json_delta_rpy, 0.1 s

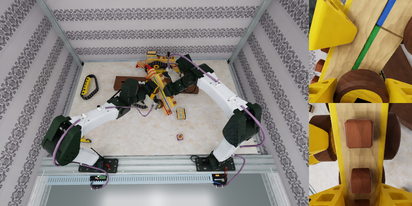R 331 -64 195, 14 55 -82, 57 -72 -38, 31. L 347 3 195, 57 -73 -39, -23 31 -92, 51. Camera -102 2 848, 49 1 -87, -1 -100 -1

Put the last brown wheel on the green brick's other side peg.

{"right": {"grip": 0.00}, "left": {"position": {"x": 1.1, "y": -1.4, "z": -0.3}, "grip": 0.12}}
